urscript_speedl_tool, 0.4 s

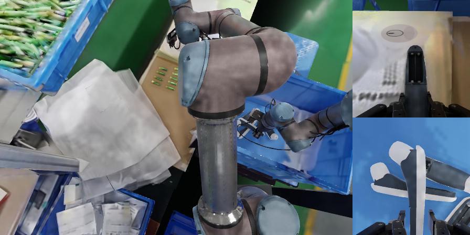R 412 1083 239, 3 100 -2, 58 0 81, 38. L 77 881 568, 24 97 -11, -39 0 -92, 33. Camera 903, -1 96 27, 100 1 0

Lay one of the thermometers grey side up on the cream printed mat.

speedl(in_tool([0.000, 0.000, 0.000, 0.00, 0.00, 0.00]), a=5) # right
rq_move(255) # right
speedl(in_tool([0.000, -0.001, -0.002, 0.00, 0.00, 0.00]), a=5) # left
rq_move(122) # left
